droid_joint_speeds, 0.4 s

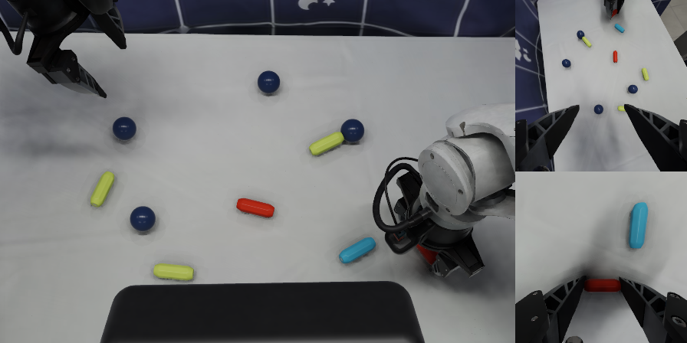R joints 10 -40 -49 -107 10 19 44, 337 -226 16, 0 0 -100, 86 52 0, 51. L joints -6 -50 18 -63 -33 1 -77, 501 189 192, -10 -38 -92, -97 25 0, 71. Camera -1 4 867, 47 0 -88, 1 -100 1

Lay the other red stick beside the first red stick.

[0.19, 0.09, 0.00, -0.14, 0.00, 0.01, 0.15, 0.87, 0.00, 0.00, 0.00, 0.00, 0.00, 0.00, 0.00, 0.09]
